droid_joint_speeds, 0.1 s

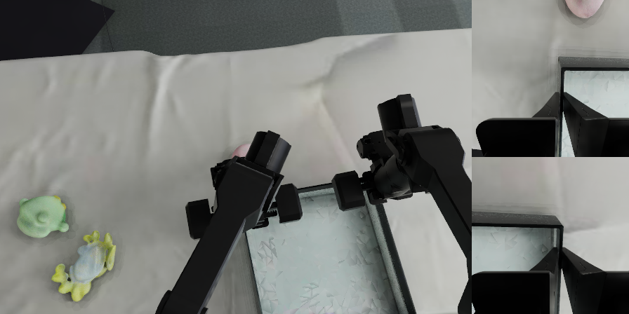R joints 1 128 103 -61 0 -5, 446 -242 90, 7 1 -100, 10 -100 0, 2. L joints -31 138 121 -68 -4 -35, 426 10 91, 11 1 -99, 8 -100 0, 2. Camera 204 46 944, 37 -4 -93, -11 -99 0

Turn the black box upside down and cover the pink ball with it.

[0.01, -0.15, -0.06, 0.04, -0.03, 0.00, 1.00, 0.00, -0.16, -0.11, 0.11, -0.07, 0.03, 1.00]
